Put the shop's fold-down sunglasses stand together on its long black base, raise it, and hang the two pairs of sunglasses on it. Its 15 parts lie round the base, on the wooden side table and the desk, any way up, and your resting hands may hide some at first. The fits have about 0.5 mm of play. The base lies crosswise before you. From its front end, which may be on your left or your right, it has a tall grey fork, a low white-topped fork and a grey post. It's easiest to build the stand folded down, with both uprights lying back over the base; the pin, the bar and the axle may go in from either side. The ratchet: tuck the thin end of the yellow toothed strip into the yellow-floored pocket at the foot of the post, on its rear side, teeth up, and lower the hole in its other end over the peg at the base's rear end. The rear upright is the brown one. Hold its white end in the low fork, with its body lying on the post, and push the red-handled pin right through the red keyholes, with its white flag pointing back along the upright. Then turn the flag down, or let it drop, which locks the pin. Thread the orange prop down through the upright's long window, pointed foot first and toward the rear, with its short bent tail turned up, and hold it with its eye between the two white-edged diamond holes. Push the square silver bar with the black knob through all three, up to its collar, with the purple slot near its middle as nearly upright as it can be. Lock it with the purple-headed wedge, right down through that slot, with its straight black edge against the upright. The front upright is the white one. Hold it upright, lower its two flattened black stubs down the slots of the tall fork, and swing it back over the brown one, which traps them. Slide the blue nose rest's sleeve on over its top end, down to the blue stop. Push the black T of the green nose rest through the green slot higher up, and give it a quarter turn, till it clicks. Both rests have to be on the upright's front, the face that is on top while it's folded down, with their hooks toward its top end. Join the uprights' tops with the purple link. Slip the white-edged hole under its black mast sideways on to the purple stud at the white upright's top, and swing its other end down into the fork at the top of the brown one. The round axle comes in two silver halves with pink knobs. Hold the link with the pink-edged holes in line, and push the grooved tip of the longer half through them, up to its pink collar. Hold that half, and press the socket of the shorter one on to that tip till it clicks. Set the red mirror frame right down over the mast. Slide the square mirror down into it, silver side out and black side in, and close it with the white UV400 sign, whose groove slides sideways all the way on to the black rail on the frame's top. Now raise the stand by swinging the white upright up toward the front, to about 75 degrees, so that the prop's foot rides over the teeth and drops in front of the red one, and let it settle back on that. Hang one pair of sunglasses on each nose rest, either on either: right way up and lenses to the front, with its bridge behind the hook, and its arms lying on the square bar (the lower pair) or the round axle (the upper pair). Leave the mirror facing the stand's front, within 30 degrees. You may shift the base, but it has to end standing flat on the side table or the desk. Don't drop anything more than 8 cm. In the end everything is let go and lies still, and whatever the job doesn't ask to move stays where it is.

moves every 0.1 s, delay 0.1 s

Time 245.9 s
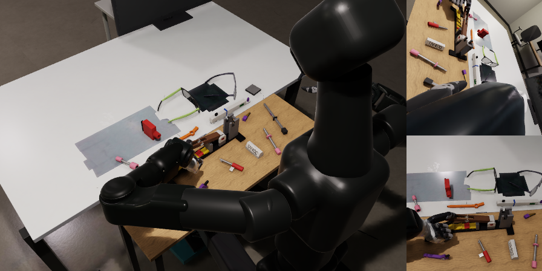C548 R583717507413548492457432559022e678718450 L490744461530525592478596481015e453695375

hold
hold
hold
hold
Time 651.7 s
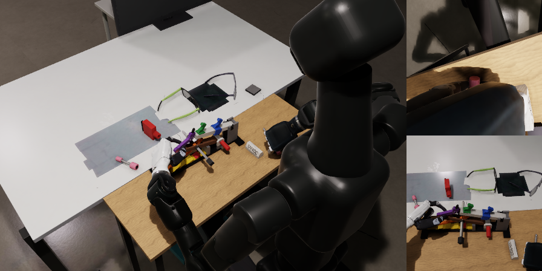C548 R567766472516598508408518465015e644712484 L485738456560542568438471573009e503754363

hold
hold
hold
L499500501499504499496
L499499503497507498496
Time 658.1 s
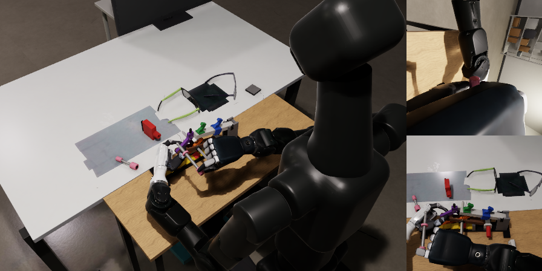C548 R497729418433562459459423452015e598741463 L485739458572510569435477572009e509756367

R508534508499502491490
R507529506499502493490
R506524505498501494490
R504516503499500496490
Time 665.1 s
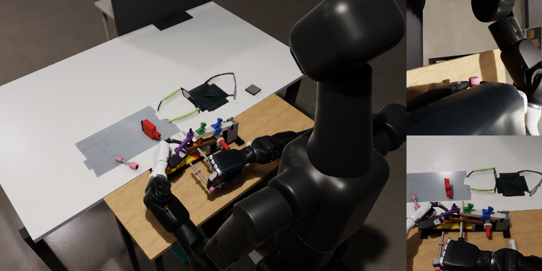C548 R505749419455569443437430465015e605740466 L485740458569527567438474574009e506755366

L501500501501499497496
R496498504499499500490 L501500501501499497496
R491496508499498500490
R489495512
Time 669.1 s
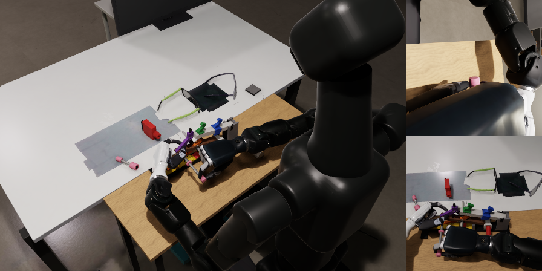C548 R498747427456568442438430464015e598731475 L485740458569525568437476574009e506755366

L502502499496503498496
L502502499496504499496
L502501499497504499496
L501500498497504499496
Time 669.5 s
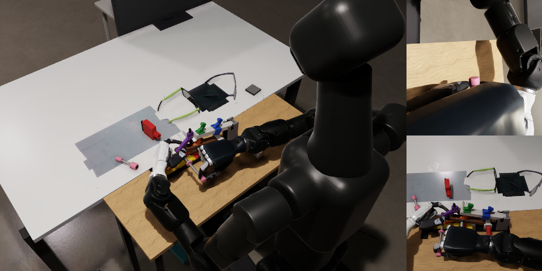C548 R498747427456568442438430464015e598731475 L486740458572525564438481577009e505754367

L501500498498503500496
L501499498
L500499498
L501499498
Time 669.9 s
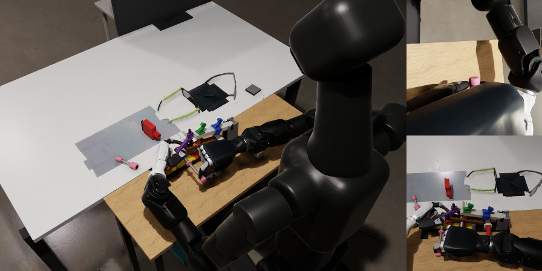C548 R498747427456568442438430464015e598731475 L486741458573526563440482578009e504754367

L501499498
L500499498
hold
hold
hold
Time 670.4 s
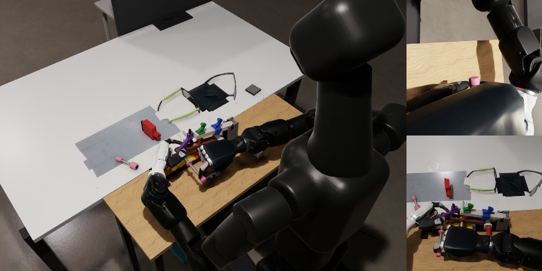C548 R498747427456568442438430464015e598731475 L486741458574526562440482578009e503754367

hold
L499499500499500502496
L498498499498500505496
L499498499498500504496
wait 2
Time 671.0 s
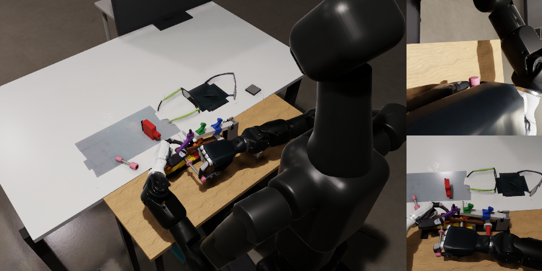C548 R498747427456568442438430464015e598731475 L486741458573530561441482579009e502753367

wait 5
R500500502
R499500503
R499500503
R497499503
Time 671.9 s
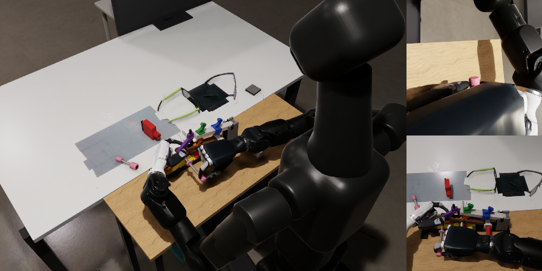C548 R498748428456569442438430465015e598730475 L486741458573531561441482579009e502753367

R497498502e495490507
R497497502e494488509
R497498504
R496498506
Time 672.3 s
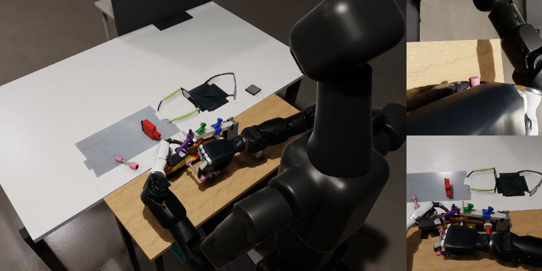C548 R498747428456568441438430465015e597728477 L486741458573531561441482579009e502753367

R497499504
R497500505
R498500503e496493504
R498500502e497494504
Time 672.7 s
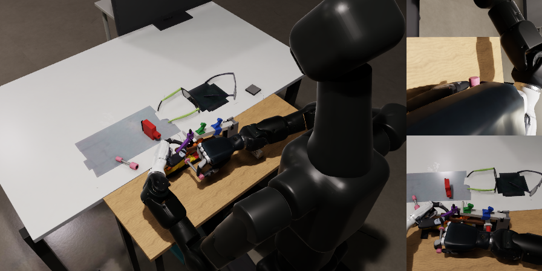C548 R497746429456568441439429465015e596727477 L486741458573531561441482579009e502753367

R499501502
hold
hold
hold
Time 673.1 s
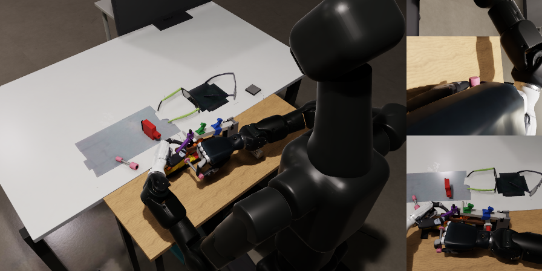C548 R497747430456568441439430464015e595726478 L486741458573531561441482579009e502753367

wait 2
R499500501500499500490
R499500502
R498500504 L500500500499500501496
R498499504
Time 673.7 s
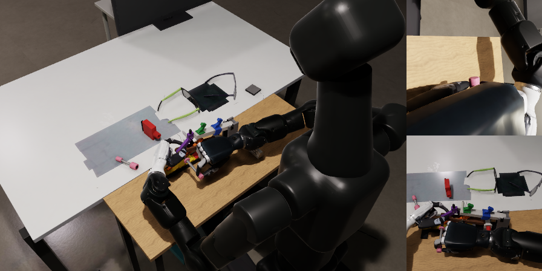C548 R497747430457568440439430464015e595725478 L486741458573531561441482579009e502753367

R497500505 L499499500
R497500505e496491506 L499499500499500502496
R498500504e496491505
R498500505
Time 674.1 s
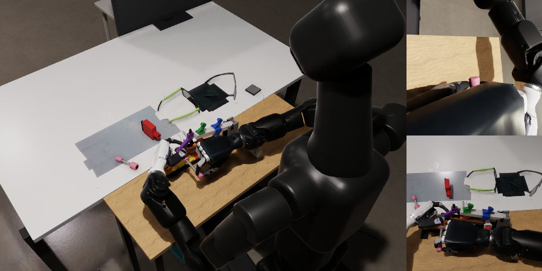C548 R496747430457568440439429464015e594724479 L486740458572533561441482579009e501753367

R498500504
R499500503
R499500503
R499500502
R499500502
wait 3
R499500502 L500501500499500502496
R499500503 L500501500497500505496
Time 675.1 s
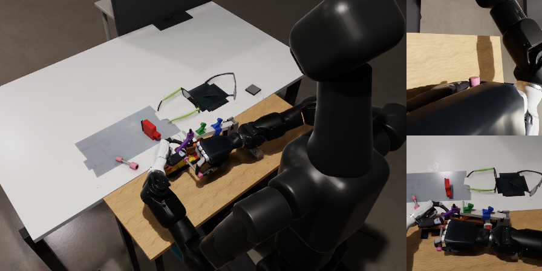C548 R496747431457568440439430463015e594723480 L486740458572534561442482579009e501753367

R498500503 L499501499496500506496
R498500503 L500500499495500506496
R499500502 L499500500497500504496
R499500502e496492504
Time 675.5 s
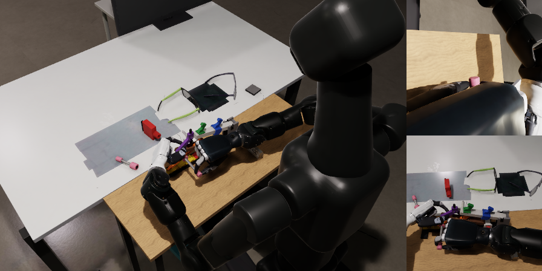C548 R495746432456568441439429465015e593722480 L486740458569542559443482580009e499752367

Re497492504
R501501499
R501500498
R501500498
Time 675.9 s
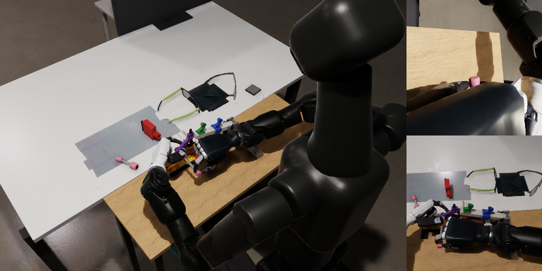C548 R495746433456568441439430464015e592720481 L486740458569542559443482580009e499752367

R502500498
R501500498
R501500498
hold
R501500498
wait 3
R500501500501500497490
R500501502503500494490
R498501504504500493490
R497501505505500494490
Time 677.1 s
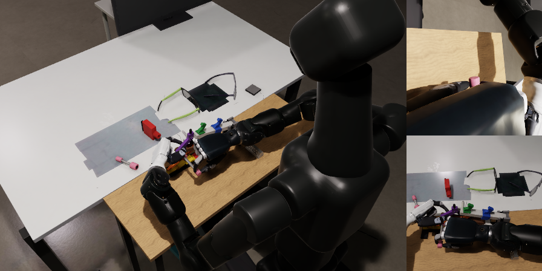C548 R495746433461572442435434462015e591718482 L486740458569542559443482580009e499752367

R495501505505501494490
R494501506505502494490
R493501508505502495490
R493500510505502495490
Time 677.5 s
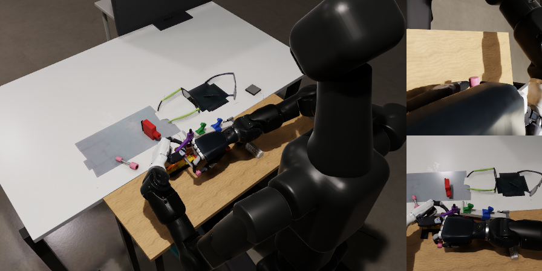C548 R495747433468578446430442457015e589714483 L486740458569542559443482580009e499752367

R493500512504502496490
R492500513504503497490
R491500513503503499490
R490499515502504500490
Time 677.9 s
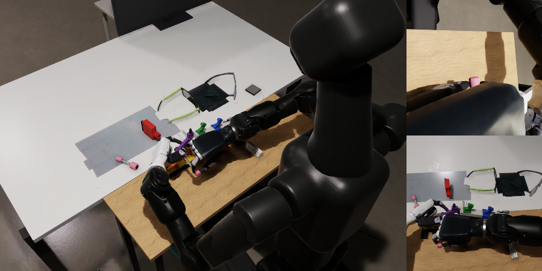C548 R494747433472580447429446455015e587712484 L486740458569542559443482580009e499752367

R490498515501504501490
R491498515501504501490
R491499515502505501490
R491499515502505501490
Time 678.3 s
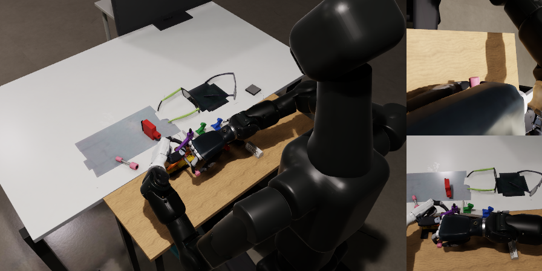C548 R494747433473580446429446455015e586712484 L485740458569542559443482580009e499752367

R491499515502505501490
R492498515502505501490
R492498515502505501490
R491498515502505501490
R492499515502505501490
R492499515502505501490
R492498515502505501490
R492498515502505501490
R492499514502505501490
R495500511502505501490
R498501509503505500490
R498500509503504500490
R499500507502503501490
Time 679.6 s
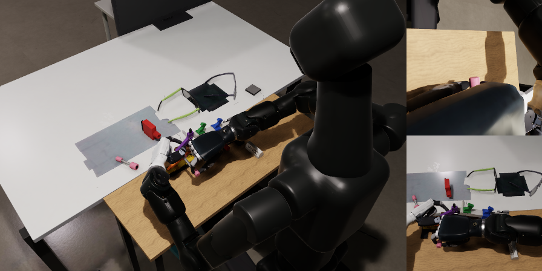C548 R494747433472581448428446456015e587712484 L486740458569543559443482580009e499752367

R501500505501503501490
R502500504
R503500501
R505501497
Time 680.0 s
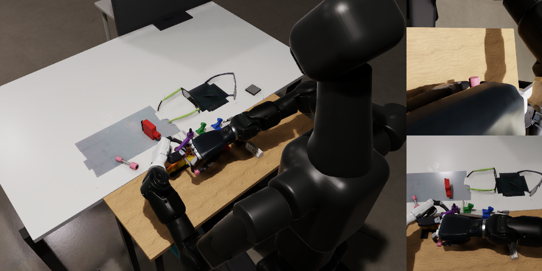C548 R494747434469581450427446457015e587712484 L486740458569543559443481580009e499752367

R505501496
R505502496
R504502496
R504502496
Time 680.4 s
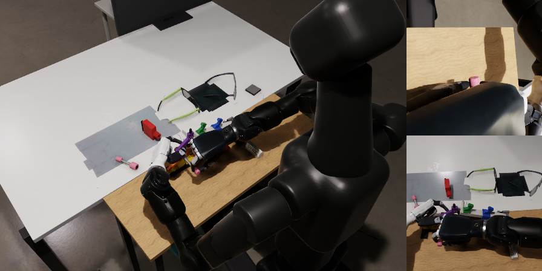C548 R494746434468581450427446458015e588712484 L486740458569543559443482580009e499752367

R504502496
R504502497
R503502498
R502502498
R502502498
R502502498
R501502498
R501502498
R501501499
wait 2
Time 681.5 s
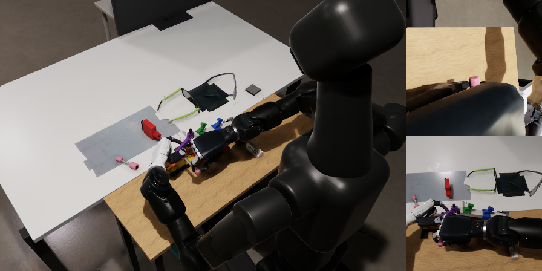C548 R494747434468581451427446458015e588713484 L486740458569543559443482580009e499752367

hold
L500500500500500500519
L500500500500500500519
L500500500500500500510
hold
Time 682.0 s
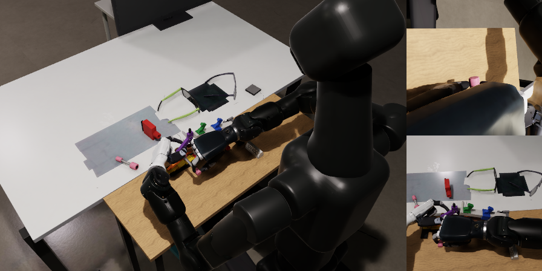C548 R495747434469581451427446457015e588713484 L486740458569543559443482580017e499752367

hold
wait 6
L496495496
L491489492
L488487491
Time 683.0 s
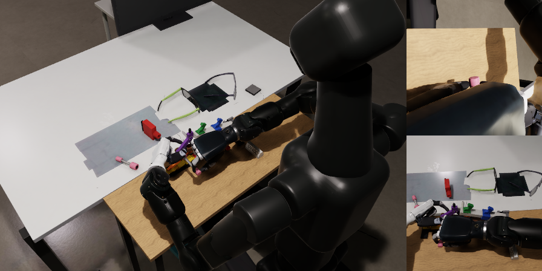C548 R495747434469581451427446457015e588713484 L484739456569543558443483580017e497751366

L487486491
L492491494
L496496498
hold
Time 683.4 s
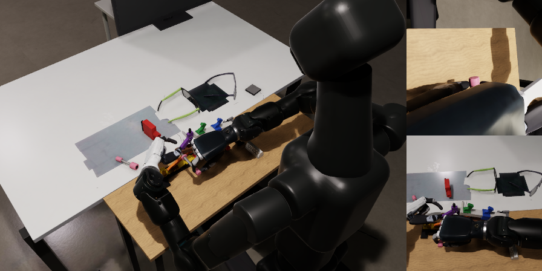C548 R495747434469581450427446457015e588712484 L481736454569543559443482580017e495750365

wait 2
R498499501
R496498502
R496499504
R496499505
R496499505
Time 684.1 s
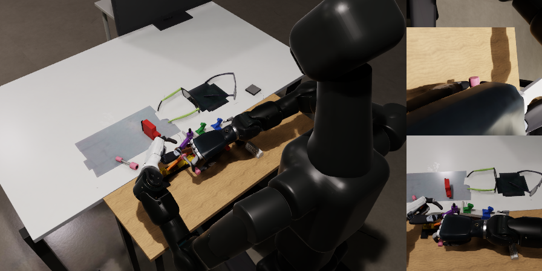C548 R494747434470581450427446457015e588712484 L481736454569543558443482580017e494750365

R496499505
R496500504
R497500504
R498500503
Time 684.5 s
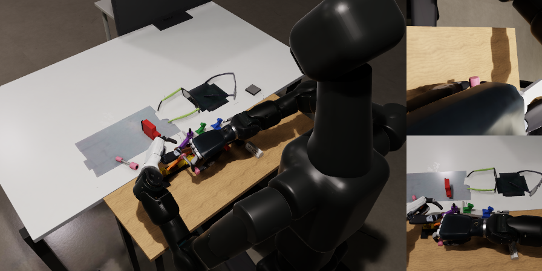C548 R494747435470581450427447457015e587712484 L481736454569543558443482580017e494750365

R498500503
R498500503
R498499503
R498500503
R499500502
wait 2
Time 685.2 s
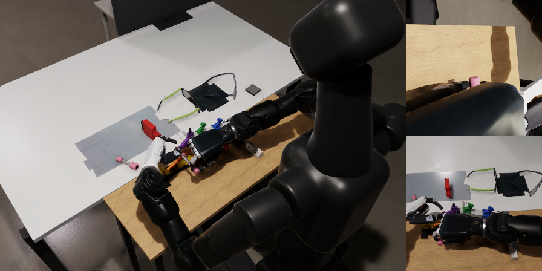C548 R493747435470581450427446457015e587712484 L481736454569543558443482580017e494750365

hold
R499500501
R498500503499501499490
R497499504
R497499504
R497499505499500499490
R497499505
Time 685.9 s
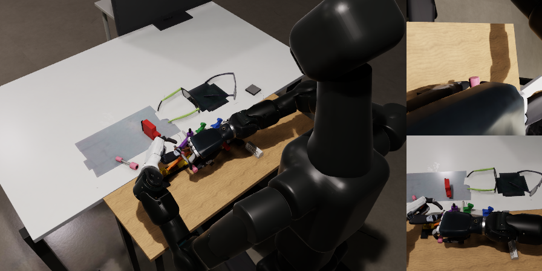C548 R492747437470581449426447459015e586711484 L481736454569543558443482580017e494750365

R498499504
R499500502
hold
hold
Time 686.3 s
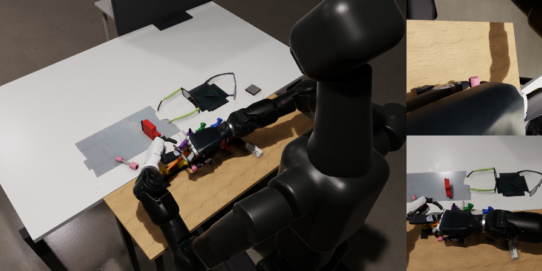C548 R491747437470581449426447459015e586711484 L481736454569543558443482580017e494750365

hold
hold
R499499501
R499499502
R499499501
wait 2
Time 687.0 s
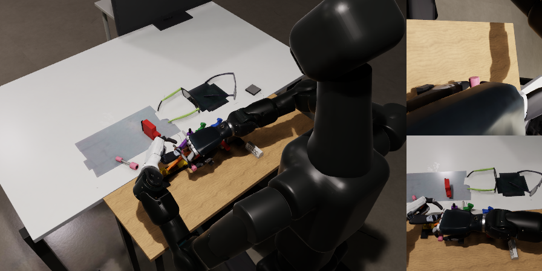C548 R491747438471581449426447459015e586711484 L481736454569543558443482580017e494750365

hold
L500500500500500500516
L500500500500500500516
L500500500500500500509
L500500500500500500505
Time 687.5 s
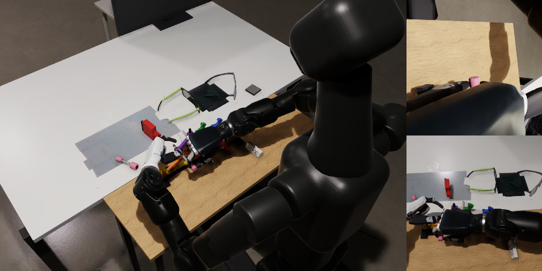C548 R491747438471581449426447459015e586711484 L481736454569543558443482580029e494750365

hold
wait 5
L498497504500500503500e496497502
L492490516500501512500e481488509
L483478531500503525500e462473519
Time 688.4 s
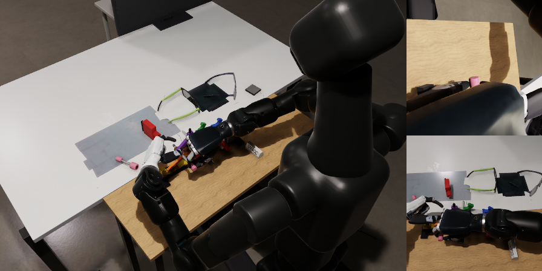C548 R491746438471581449426447459015e586711484 L480734458565550558446477581030e488745368

L473464542501504537500e446457526
L464450546502503545500e439442529
L457440543502501549500e440431527
L454434536503500548500e446425521
